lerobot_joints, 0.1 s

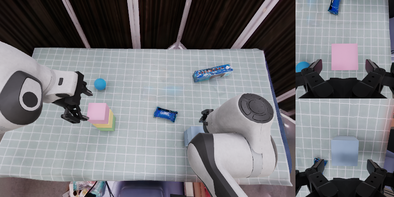R joints 13 -25 -10 -159 -5 135 47, 363 -226 194, 0 1 -100, -100 -9 -1, 85. L joints -1 -22 6 -147 -20 122 56, 408 214 265, 1 -33 -94, -100 -7 1, 85. Camera 236 -17 842, 36 3 -93, 9 -100 1
{"right_j1.pos": 12.9, "right_j2.pos": -25.0, "right_j3.pos": -10.2, "right_j4.pos": -159.2, "right_j5.pos": -5.0, "right_j6.pos": 134.8, "right_j7.pos": 47.2, "right_grip.pos": 100, "left_j1.pos": -1.5, "left_j2.pos": -22.3, "left_j3.pos": 5.6, "left_j4.pos": -146.7, "left_j5.pos": -20.4, "left_j6.pos": 122.4, "left_j7.pos": 56.0, "left_grip.pos": 100}

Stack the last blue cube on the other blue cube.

{"right_j1.pos": 12.5, "right_j2.pos": -24.5, "right_j3.pos": -9.7, "right_j4.pos": -158.5, "right_j5.pos": -5.7, "right_j6.pos": 134.3, "right_j7.pos": 48.1, "right_grip.pos": 100, "left_j1.pos": -1.5, "left_j2.pos": -22.3, "left_j3.pos": 5.6, "left_j4.pos": -146.7, "left_j5.pos": -20.4, "left_j6.pos": 122.4, "left_j7.pos": 56.1, "left_grip.pos": 100}
